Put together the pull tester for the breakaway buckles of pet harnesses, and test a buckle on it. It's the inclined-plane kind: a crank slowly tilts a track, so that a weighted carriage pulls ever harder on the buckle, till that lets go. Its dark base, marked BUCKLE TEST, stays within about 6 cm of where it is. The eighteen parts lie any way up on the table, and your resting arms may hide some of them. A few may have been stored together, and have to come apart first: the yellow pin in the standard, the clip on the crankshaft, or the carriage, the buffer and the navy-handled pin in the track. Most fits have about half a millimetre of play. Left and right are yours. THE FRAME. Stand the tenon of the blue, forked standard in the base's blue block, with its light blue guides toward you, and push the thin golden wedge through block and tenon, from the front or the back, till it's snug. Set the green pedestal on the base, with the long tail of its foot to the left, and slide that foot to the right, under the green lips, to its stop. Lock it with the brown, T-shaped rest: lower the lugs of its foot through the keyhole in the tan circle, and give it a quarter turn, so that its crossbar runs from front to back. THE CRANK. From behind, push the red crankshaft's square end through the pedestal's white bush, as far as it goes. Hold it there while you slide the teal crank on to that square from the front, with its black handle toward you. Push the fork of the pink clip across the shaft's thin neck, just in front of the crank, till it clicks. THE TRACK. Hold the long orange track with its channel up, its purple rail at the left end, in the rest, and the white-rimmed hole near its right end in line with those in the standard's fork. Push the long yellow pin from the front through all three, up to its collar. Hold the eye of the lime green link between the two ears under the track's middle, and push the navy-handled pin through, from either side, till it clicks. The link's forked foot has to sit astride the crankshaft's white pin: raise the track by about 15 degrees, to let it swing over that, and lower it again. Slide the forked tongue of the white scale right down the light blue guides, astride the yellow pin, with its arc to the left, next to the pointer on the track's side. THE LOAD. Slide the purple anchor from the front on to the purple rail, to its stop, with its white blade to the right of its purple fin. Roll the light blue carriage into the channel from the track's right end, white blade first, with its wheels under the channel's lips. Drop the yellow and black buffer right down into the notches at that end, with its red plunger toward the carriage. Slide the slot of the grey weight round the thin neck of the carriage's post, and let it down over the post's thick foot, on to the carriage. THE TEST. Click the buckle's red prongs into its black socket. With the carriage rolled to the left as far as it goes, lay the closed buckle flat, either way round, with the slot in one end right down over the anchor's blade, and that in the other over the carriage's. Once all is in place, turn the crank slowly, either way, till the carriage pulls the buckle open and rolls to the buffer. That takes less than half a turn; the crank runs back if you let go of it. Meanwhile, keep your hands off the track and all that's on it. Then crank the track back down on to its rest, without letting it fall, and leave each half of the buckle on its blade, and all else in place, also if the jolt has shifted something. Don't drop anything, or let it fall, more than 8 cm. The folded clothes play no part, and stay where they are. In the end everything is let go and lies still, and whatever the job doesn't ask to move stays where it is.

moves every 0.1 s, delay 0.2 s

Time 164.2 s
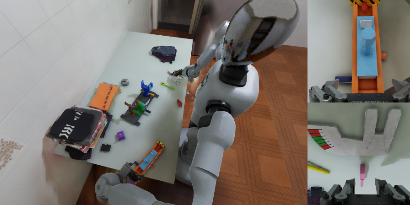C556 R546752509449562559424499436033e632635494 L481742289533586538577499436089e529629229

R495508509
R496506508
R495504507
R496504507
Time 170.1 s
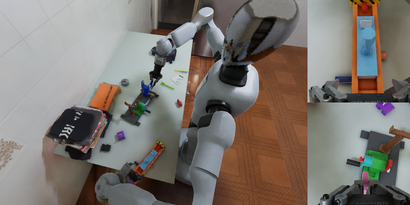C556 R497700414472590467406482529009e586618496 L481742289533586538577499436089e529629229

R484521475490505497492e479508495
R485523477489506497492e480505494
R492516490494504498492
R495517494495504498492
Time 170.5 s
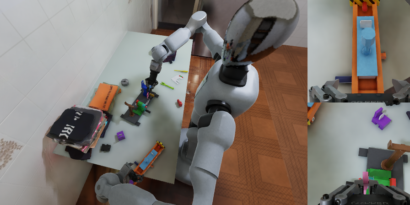C556 R490707403472585456408490538009e577622494 L481742289533586538577499436089e529629229

R493518491492504498492e492506498
R494520491492504498492e491504497
R496513498497503499492
R499511499498501499492
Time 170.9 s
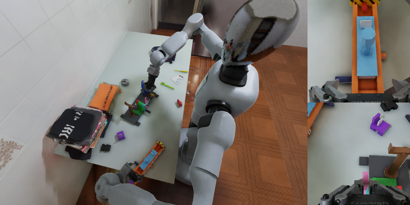C556 R487714399471581449411496545009e574625493 L481742289533586538577499436089e529629229

R500511498
R501513499499501499492e494496497
R500510499e493493497
R500508501
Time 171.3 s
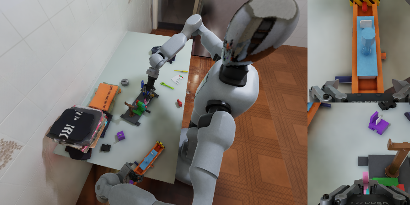C556 R486719399471580447412498547009e572626492 L481742289533586538577499436089e529629229

R499507500499500500492
R499507499
R501509500499501499491
R501505499
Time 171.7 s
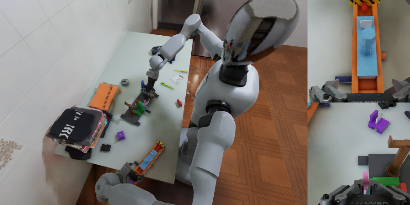C556 R486722399470579446412499547009e571625492 L481742289533586538577499436089e529629229

R501503499e496495498
Re497494498
hold
hold
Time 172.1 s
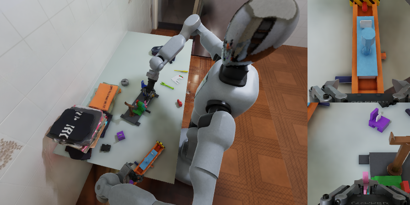C556 R486724398470579446412500548009e570625491 L481742289533586538577499436089e529629229

hold
R499501499501500499492
R498503499502500499492
R498504499
R499505500
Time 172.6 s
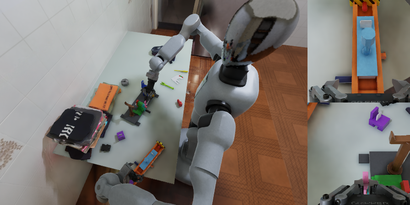C556 R486724398471580447412500548009e569625491 L481742289533586538577499436089e529629229

R500505500e495495498
R501505500e495493497
R501504501
R500504501
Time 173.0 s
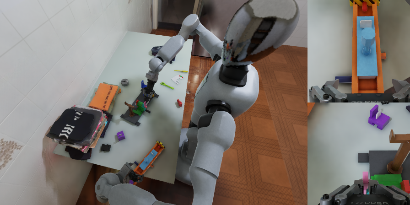C556 R486726398471580447412500548009e567624490 L481742289533586538577499436089e529629229

R500506500
R501508500
R502507500
R501507500
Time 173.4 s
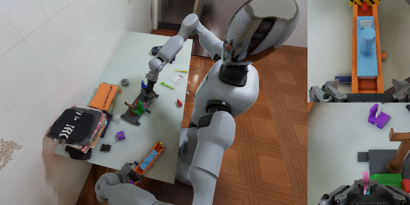C556 R485727398471580447412500548009e567623490 L481742289533586538577499436089e529629229

R501507500e496498498
R501507500e496497498
R501505501
R500503501
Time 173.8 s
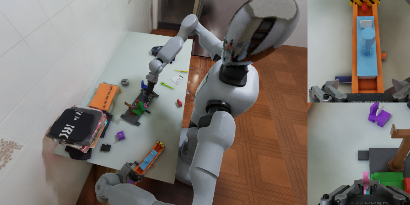C556 R486729398471580447412500548009e566624489 L481742289533586538577499436089e529629229

R501504501
R501504500
R501505500
R501505500
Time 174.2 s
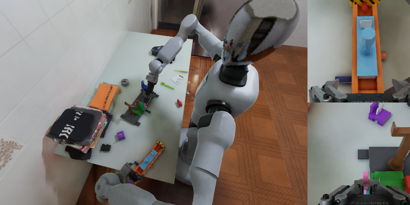C556 R486730398471580447412500548009e565624489 L481742289533586538577499436089e529629229

R501505500
R501505500
R502505501
R500500500
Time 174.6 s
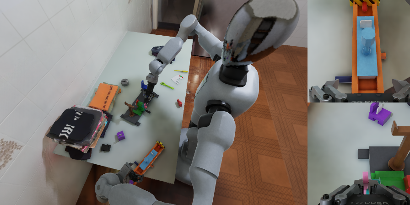C556 R486731398471580447412500548009e565624489 L481742289533586538577499436089e529629229

hold
hold
hold
hold
R500501500500500500520
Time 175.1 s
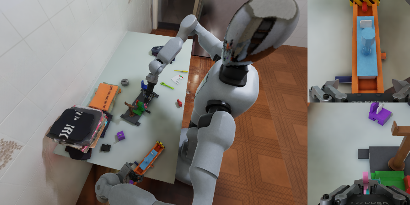C556 R486731398471580447412500548009e565624489 L481742289533586538577499436089e529629229

R500500500500500500520
R500500500500500500517
R501500500500500500505
hold
hold
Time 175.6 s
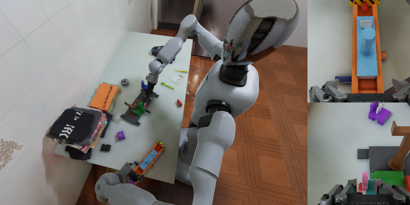C556 R485731398471580447412500548027e565624489 L481742289533586538577499436089e529629229

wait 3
L509504509500500501494
L518508518499500501494
L523509524
L520508521
L517507515
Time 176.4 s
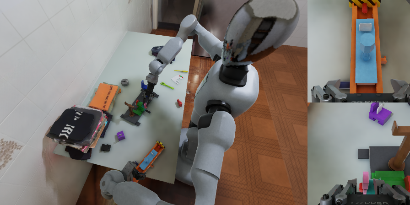C556 R486731398471580447412500548027e565624489 L485744293531587537578499437084e531631228

L511508510
L507510507
L507510504
L506508504
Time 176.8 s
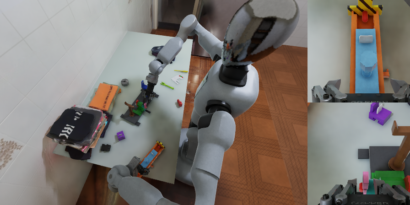C556 R486731398471580447412500548027e565624489 L490747298531587538578499437083e531630228

L505507504
L505506504
L504505503
L504505503
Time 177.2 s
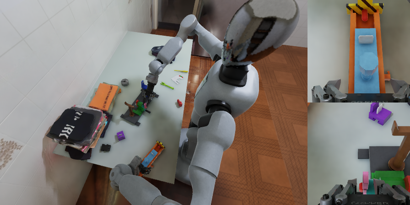C556 R486731398471580447412500548027e565624489 L491751300531587538577499437083e527628230

L503505502e497500502
L503503501500500500460e500502500
L501501501500500500460
L500500501500500500460
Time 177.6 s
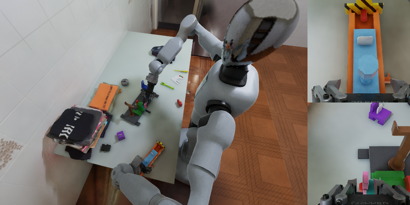C556 R486731398471580447412500548027e565624489 L492753301532587537577499437078e525627231

L500500501500500500460
L501500500500500500460
L500500500500500500460
hold
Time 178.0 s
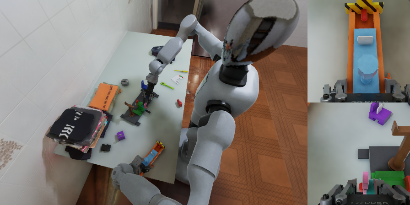C556 R486731398471580447412500548027e565624489 L492753301532587538577499437060e526627231

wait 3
R504489508 L500486500
R508477515 L500471500
R509471517498503502500 L496464511502499501490
R511471515496506503500 L494464518502498502490
R519478516493509504534 L495468523
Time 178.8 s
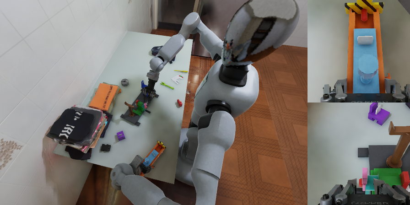C556 R487725402470580448413499549027e571622491 L494746300533587536578497437060e533632228

R523484517492512506534 L495472528501499501490e494493502
R528495519493512505524 L494474530
R530500519493510503507 L495477530501499501490
R529504521494509502500e558516502 L496479530
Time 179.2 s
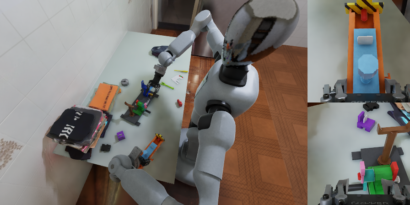C556 R494717410457573446421498561057e591622497 L491735308531587538580498439060e535634227

R528506523495509502500e556516499 L495479531
R527507521495508502500 L494479532500500501490
R526508522496507501500 L494480532
R526509523497507501500 L494481533500499501490
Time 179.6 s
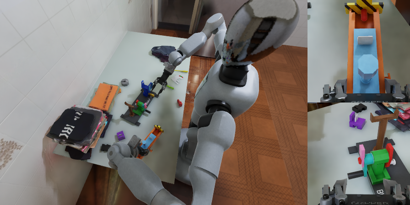C556 R505719420447566447429500570060e614627498 L490727320530587539581498441060e527628230

R525509523497507501500 L494482532e481490512
R526510523496507500500 L496484532e481492513
R526510524497506501500 L496483533501500501490
R525512526498506501500 L495484533
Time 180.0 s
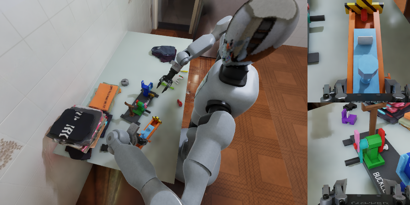C556 R514722429441563450436501577060e632629494 L487720333529587539582498442060e518621236

R525512526498507500500 L495484533501499500490
R524512527498507500500 L494485533
R524512527498507500500 L492486533
R524513527498507500500 L493486533500499501490
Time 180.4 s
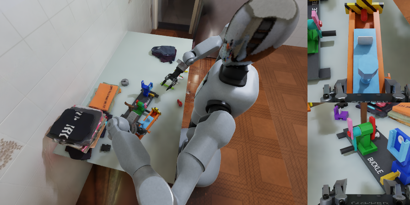C556 R524725439436560453443503582060e646630489 L486714346529587539582498443060e509616243

R525512527498506500500e516491489 L493486534
R526513528499506499500e513490491 L493486534
R525513528499506499500 L492486534501499501490e483497522
R525512528499506500500 L491487534e484499522
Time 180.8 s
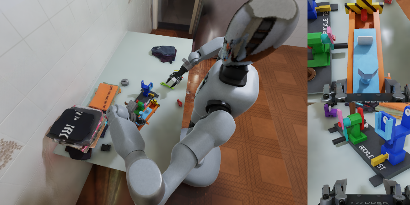C556 R533729449431558457450505586060e655629483 L484709359529587539583498444060e501611252

R525512528499507499500 L493487535501499501490
R525512528499507499500 L492488536
R524511527499506500500 L492488535500499501490
R525512528499506499500 L492489535
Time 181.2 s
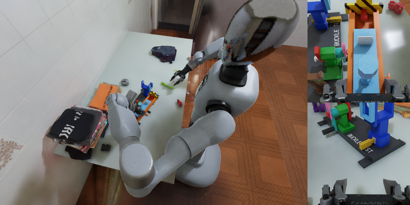C556 R542733460428558462458506590060e660627479 L482705373528587540584498445060e494609262

R526513528500507499500 L492488536501498501490
R526512528500507500500e502492498 L492489536
R526512528500507499500e500492500 L492490536
R526512528500506498500 L492491537501499500490
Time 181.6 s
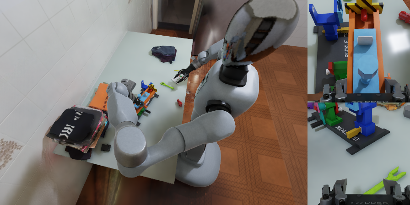C556 R551737470424557468465507594060e663626477 L480701386527588540585498447060e488606274

R524510528500506500500 L491491537501498500490
R526511528500507499500 L490492537
R527511528500507499500 L491493537501498501490
R526509528501507500500 L491495537
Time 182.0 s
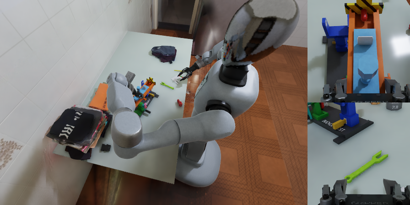C556 R560740481422557475474507596060e663624476 L477699400527588540585498448060e484605287

R526510529501507499500 L492497537501498501490
R525509528501508499500 L491502536501497501490
R525509528501508500500 L492506535501496500490
R526509528501508500500 L494518523e498505523
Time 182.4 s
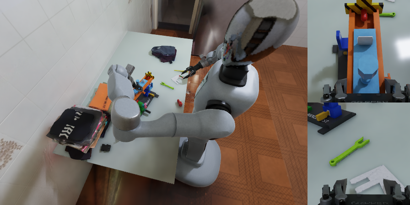C556 R570744492420557483484506598060e665624475 L475699414525588540586499450060e482606299

R526509528501508499500 L495526512e498507515
R525508528502509499500 L496518502
R525507527502509499500e513510487 L498504501
R516504517501506500500e514511485 L498495504
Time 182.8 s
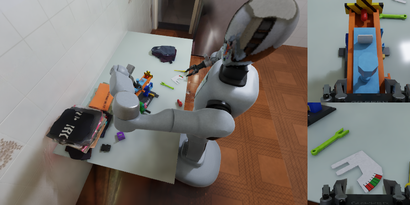C556 R579747503418557493495505600060e666625474 L473708422524588541588498452060e480609308

R512502516501506501500 L498495504
R512502516502507500500 L498495504e503489503
R515503517502507500500e512508486 L498495504e503488504
R511502511501504500500e512511486 L498497501
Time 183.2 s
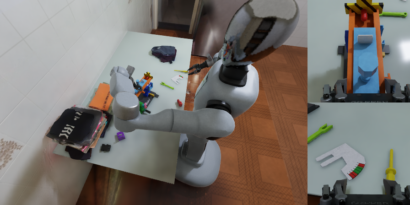C556 R585749510418558502505503600060e670628470 L473709422524588541588498453060e480609308

R508501510501505500500
R507500509502506500500
R506500507501506500500
R505500505501504500500e509508487 Le503490504
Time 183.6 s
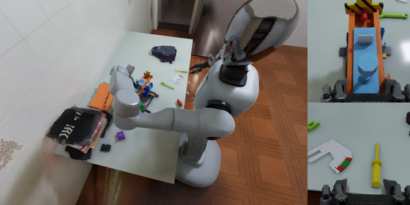C556 R590750515419558510513501599060e674630465 L473708422524588542588499452060e481607309

R505500506501504501500e510510485 Le503489505
R504499508501505502500
R505500507501505500500
R505501505501503500500
